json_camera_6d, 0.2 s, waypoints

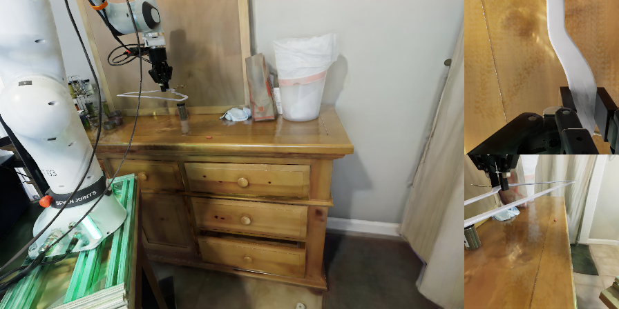R -300 -297 1012, 10 89 44, 39 -45 81, 20. Camera 348, -11 -89 -45
{"arm": {"position": [-0.300, -0.297, 1.012], "rotation": [-0.916, -0.092, 0.390, 0.388, -0.445, 0.807], "gripper": 0.020}}

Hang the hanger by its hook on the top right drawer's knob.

{"arm": {"position": [-0.272, -0.288, 0.981], "rotation": [-0.925, -0.077, 0.373, 0.365, -0.460, 0.810], "gripper": 0.000}}
